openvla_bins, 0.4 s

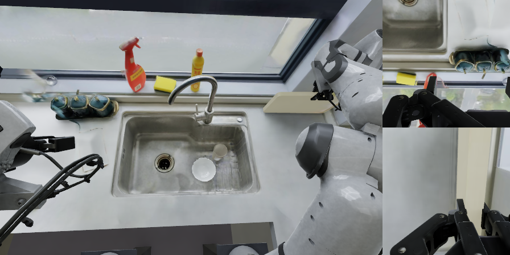R 562 -145 893, -6 37 93, -2 -93 37, 22. L -343 33 484, -7 -3 100, -100 0 -7, 89. Camera 867, 7 -45 -89

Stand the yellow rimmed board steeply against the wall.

128 121 129 141 127 129 114 128 128 128 128 128 128 255
